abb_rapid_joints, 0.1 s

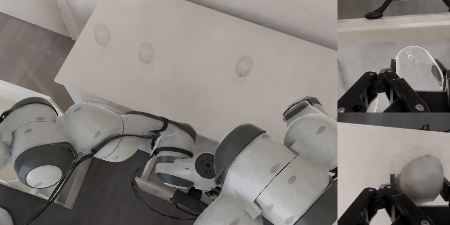R joints -18 25 -19 -127 15 150 -42, 430 -646 40, 0 0 -100, 10 100 0, 60. L joints -41 59 -27 -92 39 141 -72, 272 -302 -89, 0 1 -100, 27 96 1, 55. Camera 40 -246 1213, 35 7 -94, 20 -98 0
T_ROB_R: MoveAbsJ [-18.4,24.5,-18.9,-127.4,14.9,149.9,-42.1], vmax, fine, tool0;
T_ROB_R: g_MoveTo 59.8;
T_ROB_L: MoveAbsJ [-41.1,59.5,-27.2,-92.2,39.0,141.5,-71.9], vmax, fine, tool0;
T_ROB_L: g_MoveTo 54.6;

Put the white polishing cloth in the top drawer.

T_ROB_R: MoveAbsJ [-18.1,22.6,-19.4,-127.9,13.7,148.6,-41.2], vmax, fine, tool0;
T_ROB_R: g_MoveTo 20.2;
T_ROB_L: MoveAbsJ [-41.2,60.0,-27.0,-91.9,39.2,142.0,-72.0], vmax, fine, tool0;
T_ROB_L: g_MoveTo 20.0;
